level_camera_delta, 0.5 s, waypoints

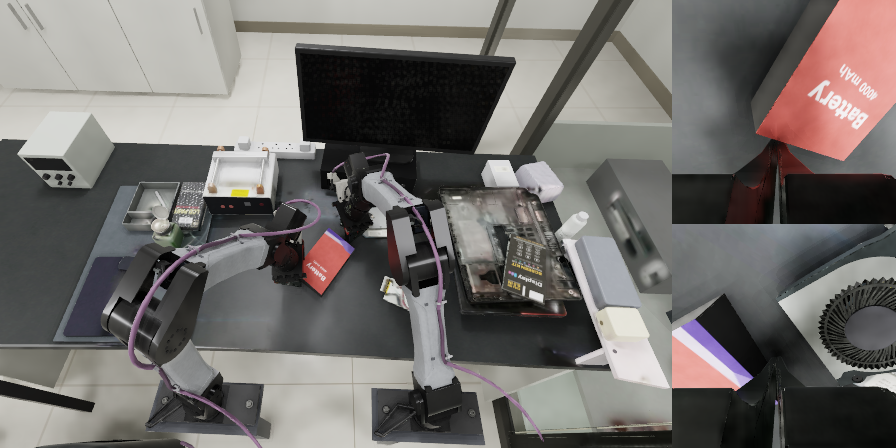R 40 819 507, -30 95 10, 87 23 43, 0. L -87 808 373, 21 94 27, 98 -22 -1, 0. Camera 834, 1 83 56, 100 -1 0

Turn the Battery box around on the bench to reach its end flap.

R520493465487535507500 L488499533503525498500
